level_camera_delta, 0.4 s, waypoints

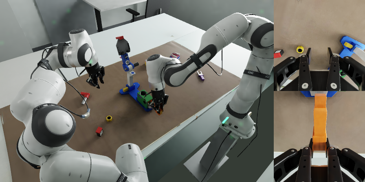R 142 796 635, 16 96 -21, 80 0 60, 25. L -218 678 740, 15 99 4, 45 -11 88, 41. Camera 868, 0 70 71, 100 0 0

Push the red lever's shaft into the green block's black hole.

R501496500501499500475 L414525524499488492501
